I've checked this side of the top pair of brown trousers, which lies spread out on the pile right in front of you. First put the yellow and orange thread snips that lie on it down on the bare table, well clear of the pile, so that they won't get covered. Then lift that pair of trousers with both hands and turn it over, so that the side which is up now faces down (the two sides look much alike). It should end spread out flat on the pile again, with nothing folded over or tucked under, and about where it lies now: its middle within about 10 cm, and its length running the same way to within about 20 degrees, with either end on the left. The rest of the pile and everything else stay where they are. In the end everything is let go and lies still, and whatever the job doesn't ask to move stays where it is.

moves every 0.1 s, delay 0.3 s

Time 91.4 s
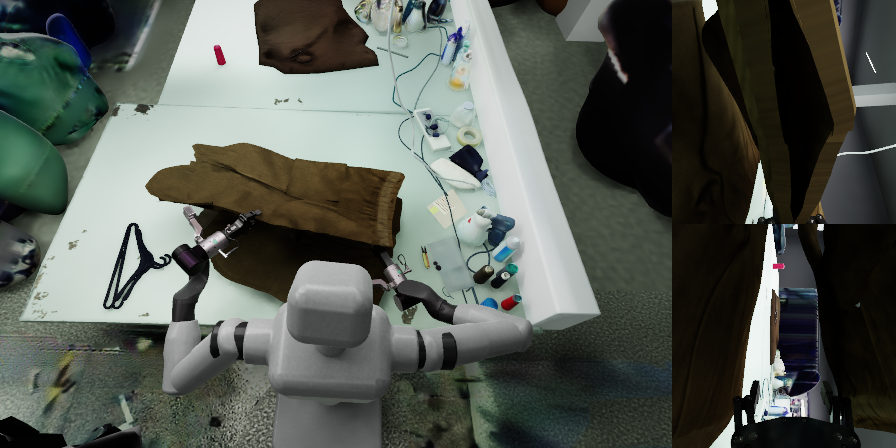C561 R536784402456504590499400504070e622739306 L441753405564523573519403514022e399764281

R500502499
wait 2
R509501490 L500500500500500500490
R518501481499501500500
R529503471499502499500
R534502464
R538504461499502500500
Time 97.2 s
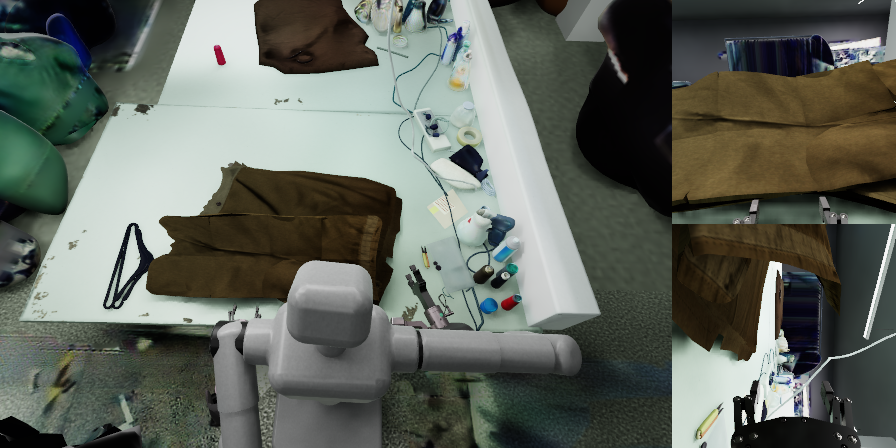C561 R569786368463506593499400506070e630713289 L428804340506514599599512492070e454738229

L499498502505508559500
L500496503505509564500
L500495503505509559500e490496497
L502494503505508552500e484494496
L504495501504506533500
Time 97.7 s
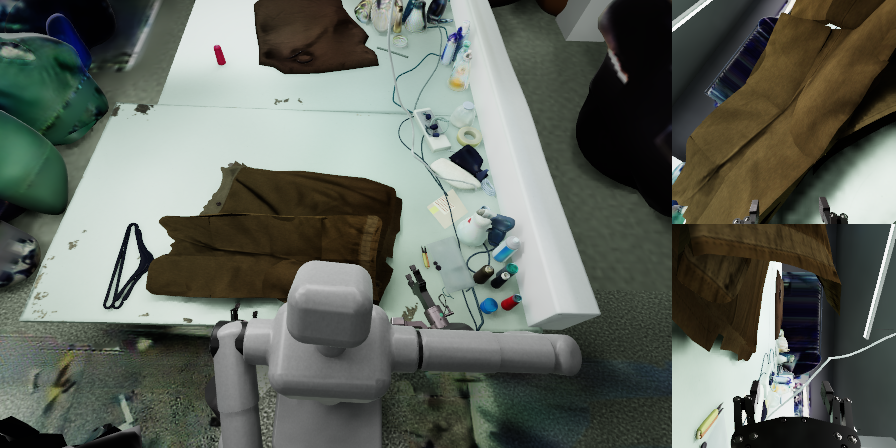C561 R569786368463506593499400506070e630713289 L428806340505516599559579484070e454738229

L503498500502504515500
L500500500500501506500e487496498
Le488496498
hold
hold
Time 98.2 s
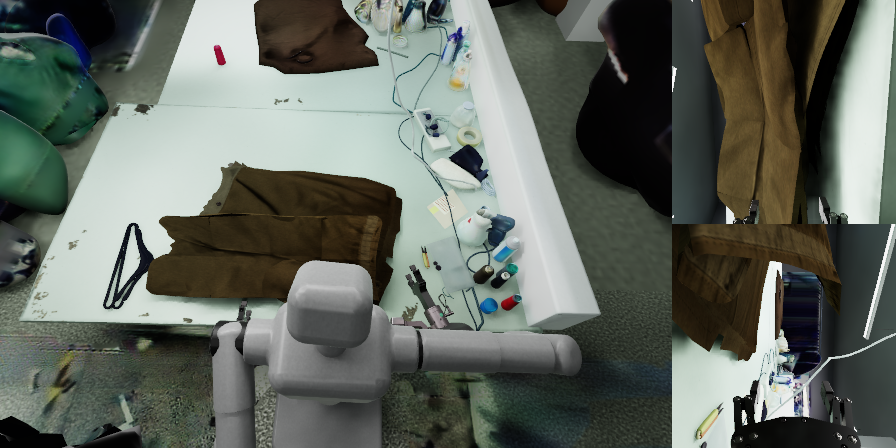C561 R569786368463506593499400506070e630713289 L428805341504514599501599486070e450737228

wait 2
L500500509
L501501517500499500500
L502499528501497500500e482513506
L503500534501496500500e476516508
L507497533502499500500
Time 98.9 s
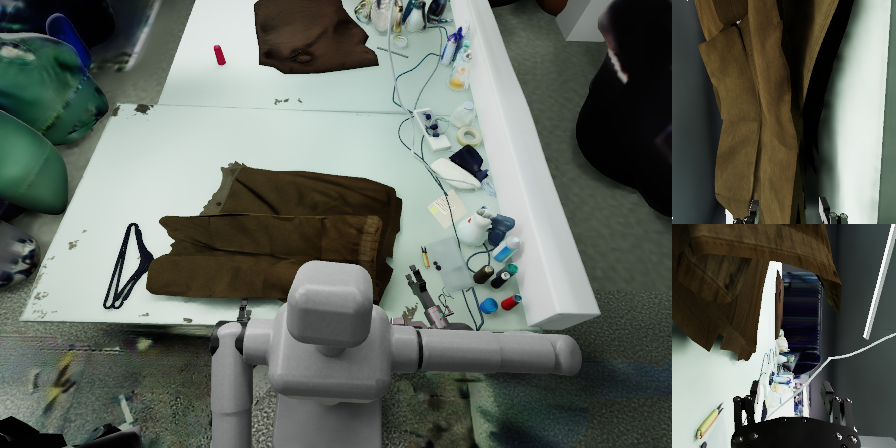C561 R569786368463506593499400506070e630713289 L428805343504515599500599485070e447737228

L505493531504499500500
L502489523506499500500e479512508
L501485517508500500500e473507507
L504489510506502500500
L502492507504501500500
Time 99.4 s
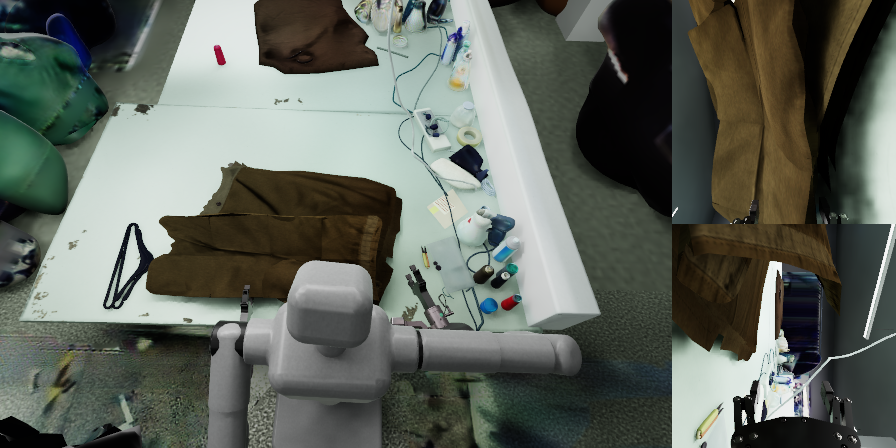C561 R569786368463506593499400506070e630713289 L428804357499512599500599488070e441744232

L500494505e486501503
L500496504502500500500e484500503
L503497502502501500460
L502499500501500500460
L500499501500500500460
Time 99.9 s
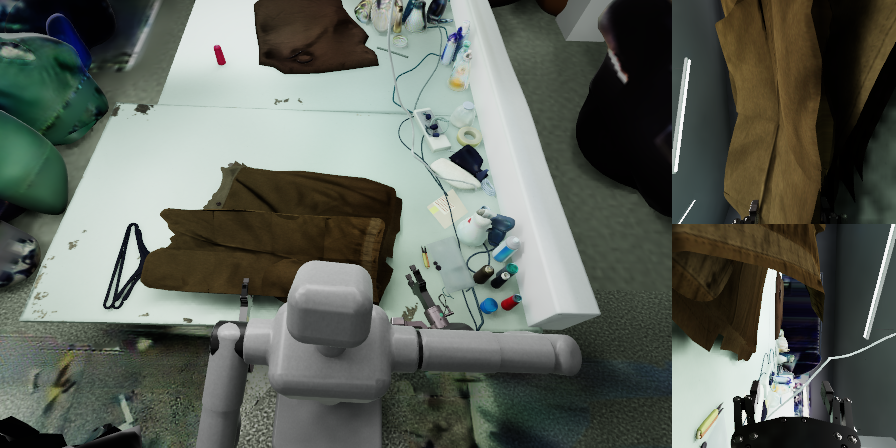C561 R569786368463506593499400506070e630713289 L428800361499505600500600495070e434746234

L500499501500500500460
L500499501500500500470
L500500500500500500474
L500500500500500500476
L500500500500500500476
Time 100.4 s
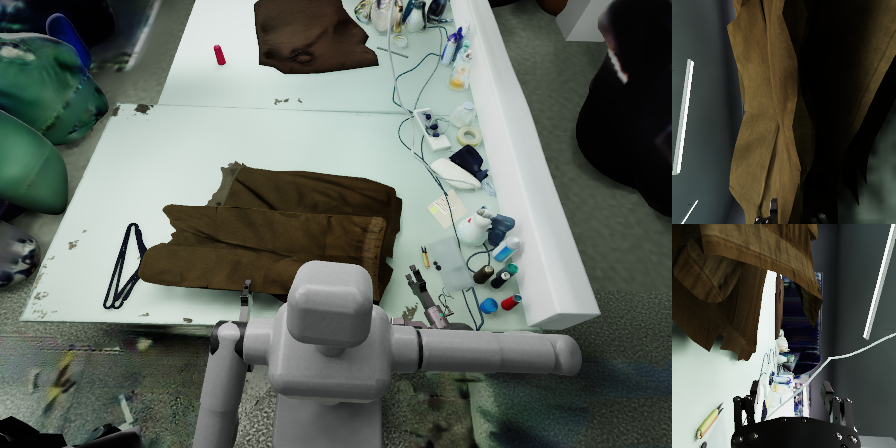C561 R569786368463506593499400506070e630713289 L429799361499504600500600496026e432746234

L500501500500500500477
hold
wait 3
L500494505500501500490
L499488510500503500490
L498475519501506500490
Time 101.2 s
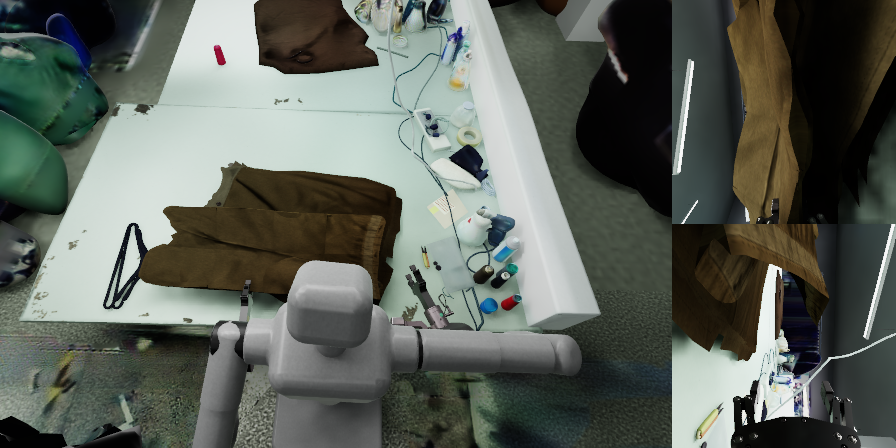C561 R569786368463506593499400506070e630713289 L429799361499504600500600496024e431746234

L497467524502507500490
L498457532503509501490
L499451537503511501490e464502516
L502446541503511501490e463505520
L505447542503510501490
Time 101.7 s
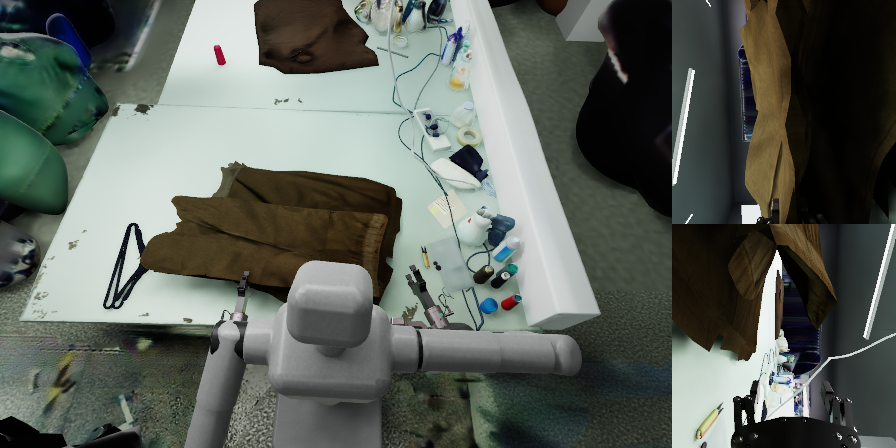C561 R569786368463506593499400506070e630713289 L428790370509506599501600494023e423746237

L509448543501507501490
L511449544500504502490
L514448545500504502490
L515448545500504501490
L516448545501504502490
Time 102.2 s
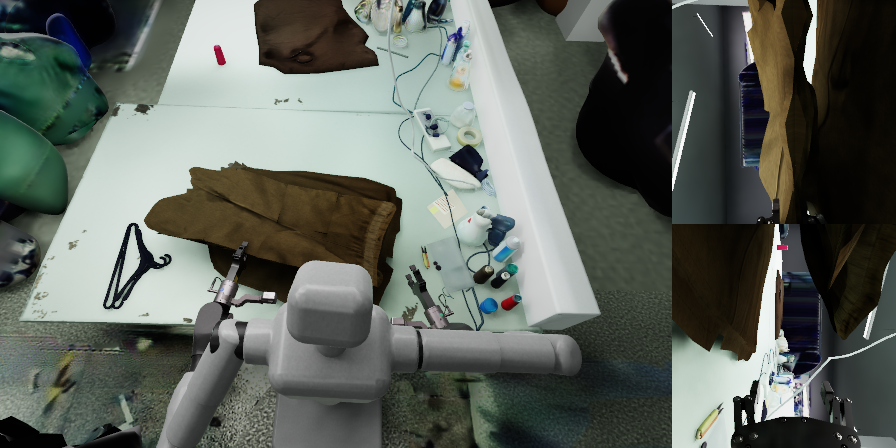C561 R569786368463506593499400506070e630713289 L429773388521509597499600491023e410750247

L516448544501504502490
L518447542500504501490
L516446541499503501490
L517444537494502504490
L517443534489502506490
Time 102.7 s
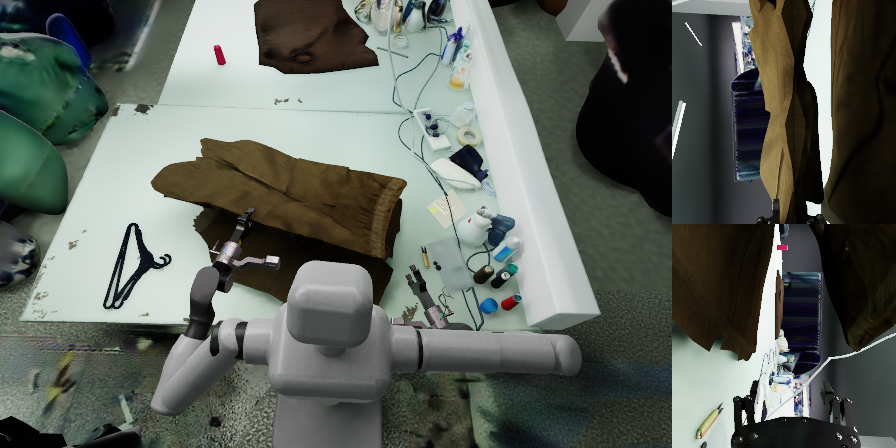C561 R569786368463506593499400506070e630713289 L435753410526516595496599484022e397757272

L517437531487502507490
L516434530487501507490
L516431529486500507490
L519426530484500507490e518432595
L519423527482501507490e511399578
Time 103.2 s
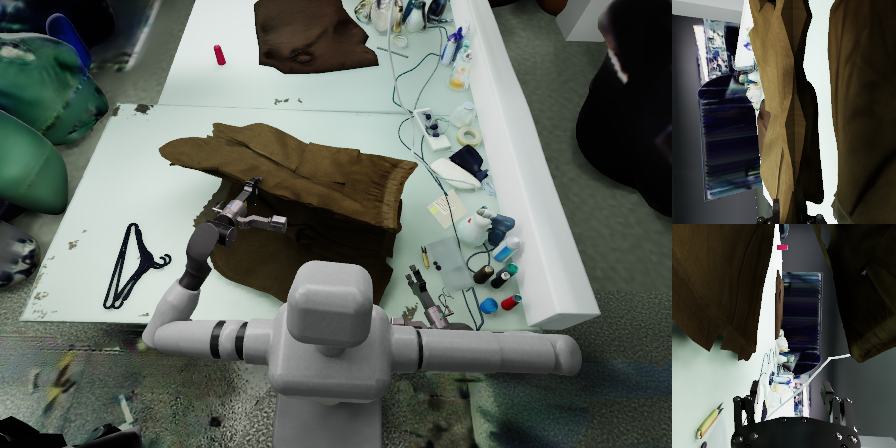C561 R569786368463506593499400506070e630713289 L443734426528539588489592463022e387748310

L518422523480501508490e508367556
L510425516477499510490e510349532
L500425512475497511490e520335512
L491424507474494512490e536325494
L481419503473492513490e558319477
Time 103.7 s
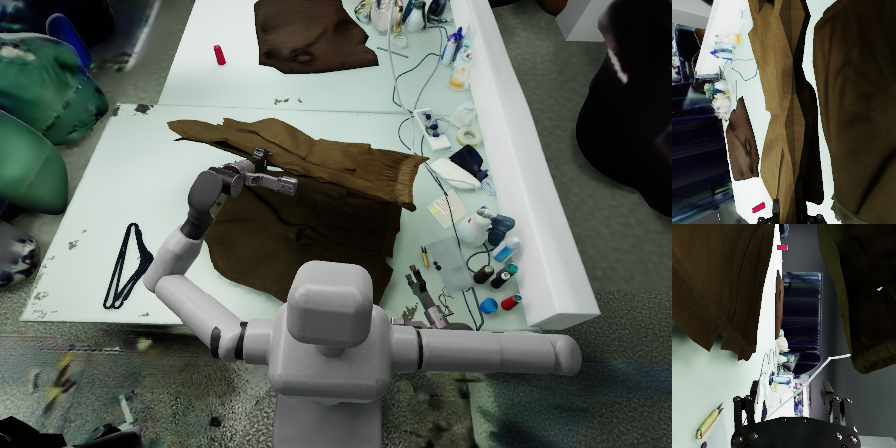C561 R569786368463506593499400506070e630713289 L453716435528561574480579442022e391722339

L471418502477490513490e574330466
L461413503482487512490e592346457
L454412506490485510490e594373454
L453412509497485508490e585402456
L458418511505486506490e563434463
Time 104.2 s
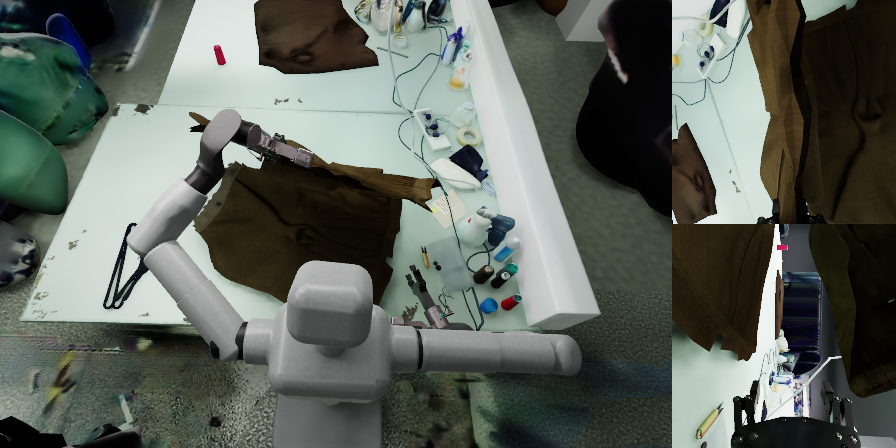C561 R569786368463506593499400506070e630713289 L464710433524589540464546419022e405678344

L467433510508490505490e539461473
L482463506506495504490
L498496501
L502499500
L502499500
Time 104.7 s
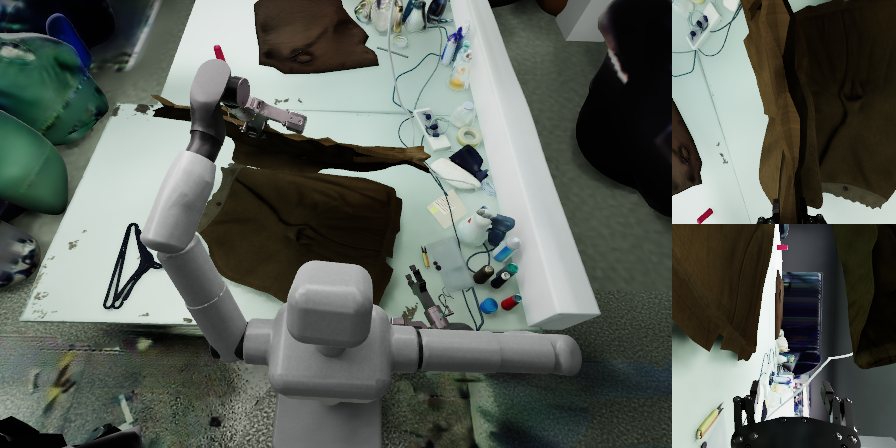C561 R569786368463506593499400506070e630713289 L452688435512590541472543414022e426651335

L502499500
L502499500
hold
hold
hold
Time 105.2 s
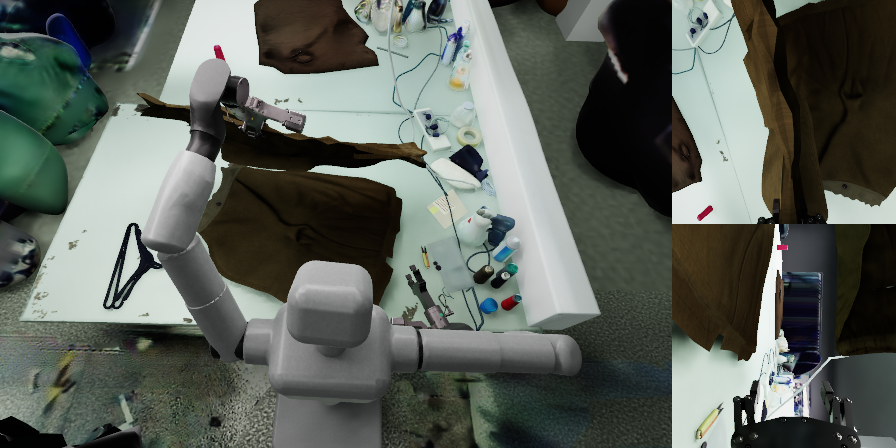C561 R569786368463506593499400506070e630713289 L452688435512590541472543414021e426651334

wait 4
R488495507498500505460 L500500500500500500490
R477489514496500511460
R459479524494500520460
R450474530492500524460
R444470533492499526471
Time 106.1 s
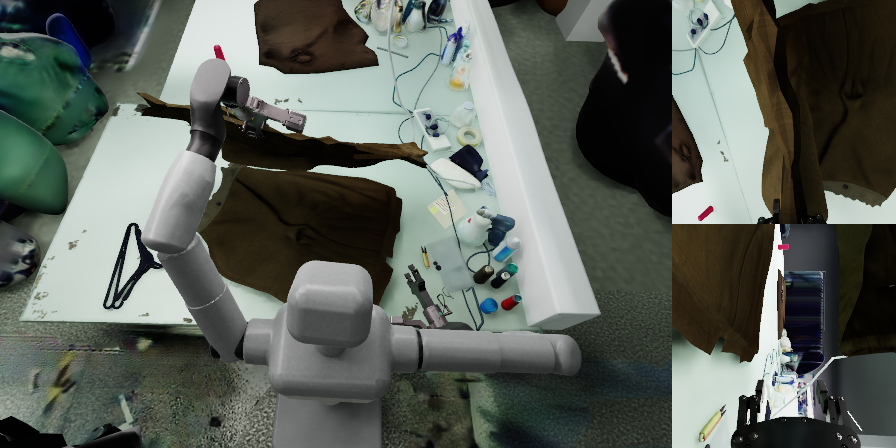C561 R567785369463507593503400508050e630714289 L453688435512590541472543414021e426651334

R444469533492499526487
R444469532492499526500
R444468532492498526500
R444468532492499526500
R444467532493499526500e474549525
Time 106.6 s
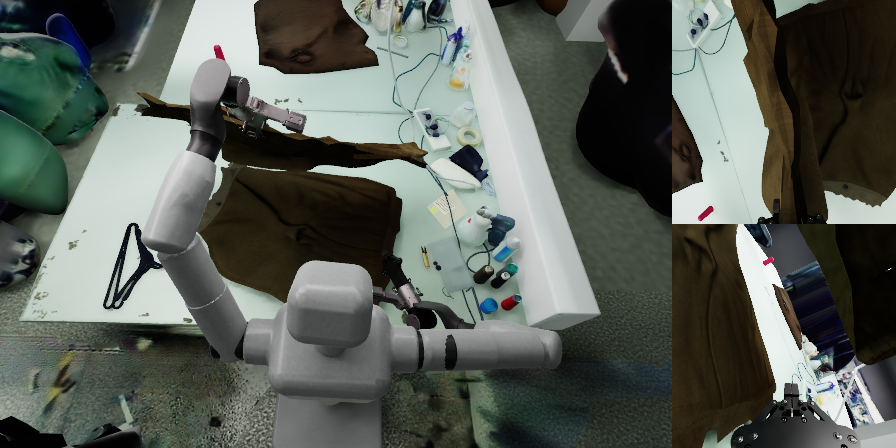C561 R543775384461507592543413525000e627725295 L453688435512590541472543414021e426651334

R444468531492499526500e468551525
R448471532491500526500
R449466531493500522500
R451461530495500517500
R452457529496499515500
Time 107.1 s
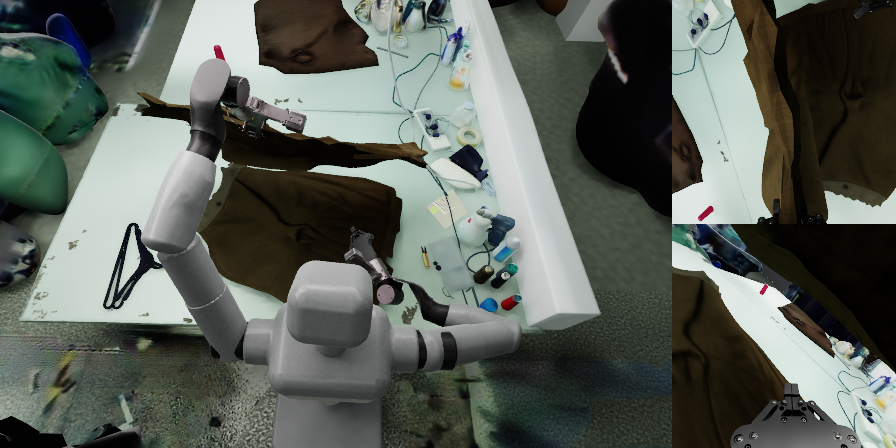C561 R516762399458505591575446538000e616746308 L453688435512590541472543414021e426651334

R453456530496499514500
R454456530496500514500e441519533
R454455529496500514500e437515530
R453457529495500515500
R454457529496500515500
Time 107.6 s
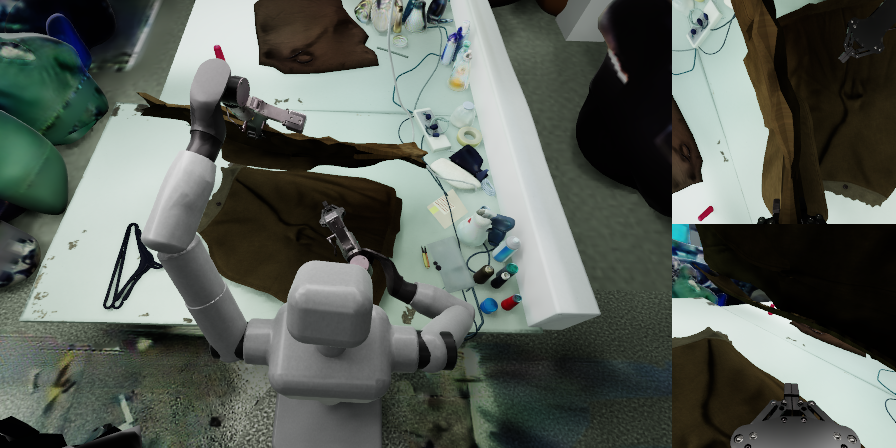C561 R492744414457503590587474543000e593761325 L453688435512590541472543414021e426651334

R461466532497500512500
R468474535497500509500
R481489536498500504500
R489498534
R496512529
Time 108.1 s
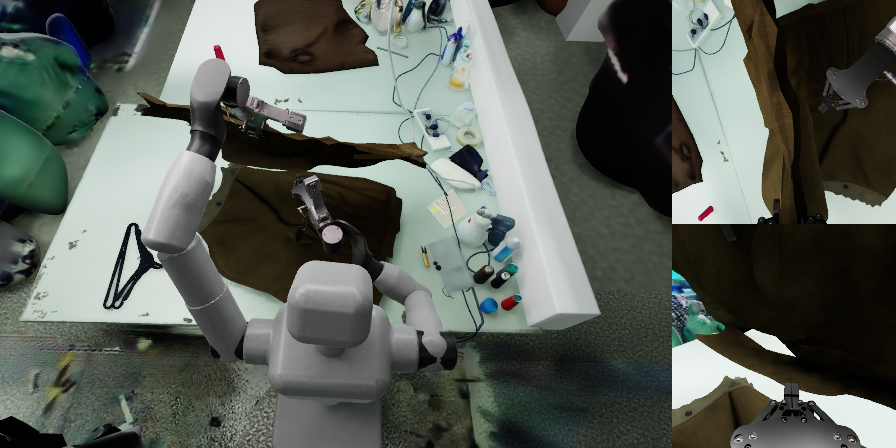C561 R470726431457501590590500543000e564762338 L453688435512590541472543414021e426651334

R497518522e502491508
R499525515e506495505
R502529512
R502532508
R501534506
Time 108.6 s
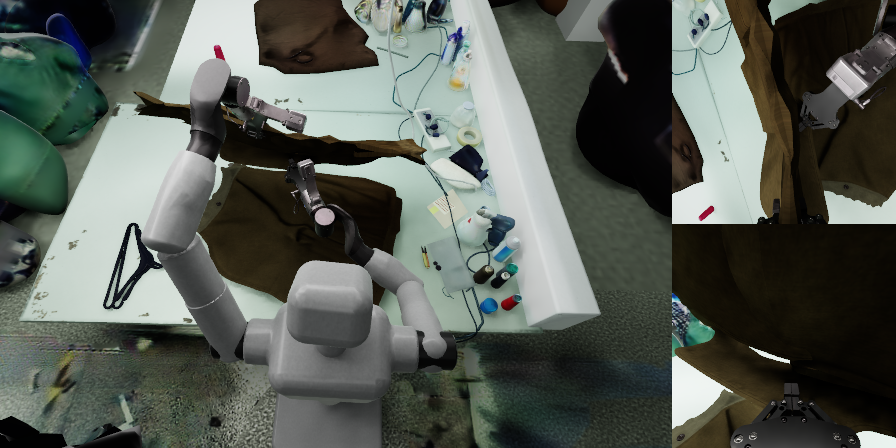C561 R466730443456500590590502544000e559757343 L453688435512590541472543414021e426651334

R501535506
R502535507
R502536509
R501536510e499499501
R501534514e497496504
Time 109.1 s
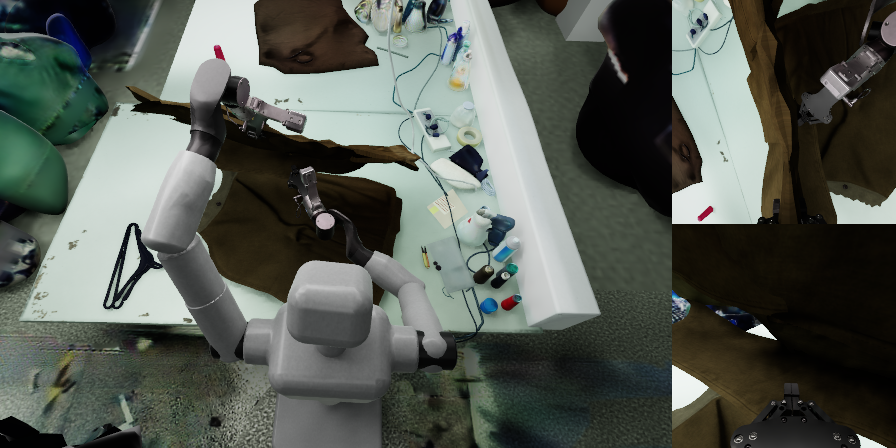C561 R467745447456499590590501544000e560758342 L453688435512590541472543414021e426651334

R502531517
R503526521
R503524524
R503519522
R503515518
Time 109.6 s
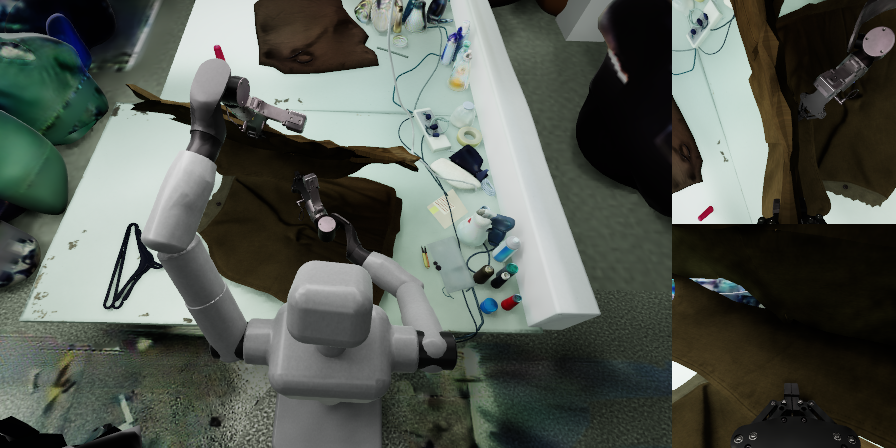C561 R468761454456500590590501544000e557758343 L453688435512590541472543414021e426651334

R502508512
R501505508
R500501504e499493505
R500500502e501495505
R500498501
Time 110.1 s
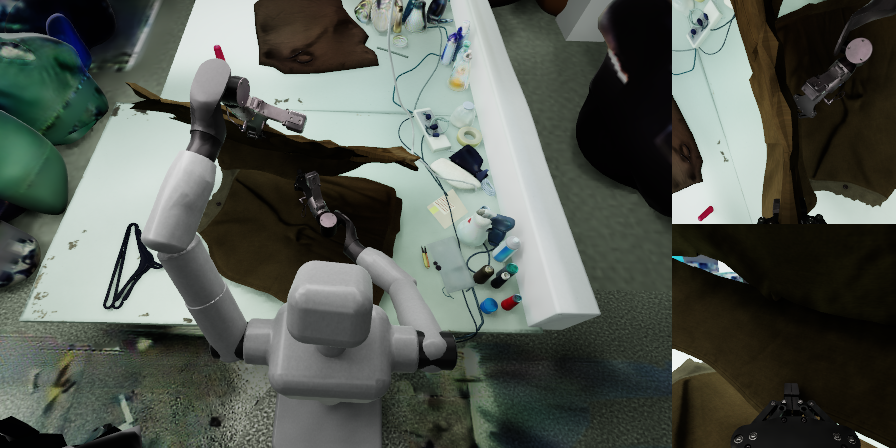C561 R469768462456500590590501544000e552756345 L453688435512590541472543414021e426651334

hold
hold
hold
hold
hold
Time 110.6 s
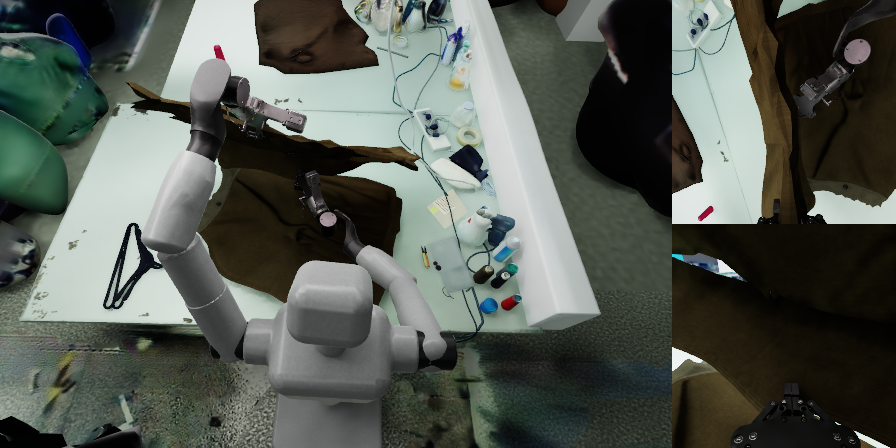C561 R469768462456500590590501544000e552754346 L453688435512590541472543414021e426651334

hold
hold
hold
hold
hold
